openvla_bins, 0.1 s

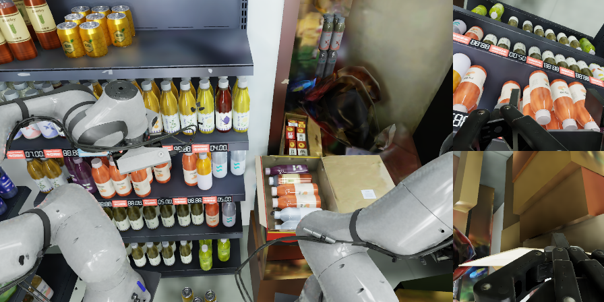R 670 314 1022, -41 3 91, -85 35 -39, 0. L -267 52 952, -10 55 83, -92 26 -28, 74. Camera 1022, 0 -74 -68

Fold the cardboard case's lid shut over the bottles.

122 126 140 138 124 134 0 128 128 128 128 128 128 214
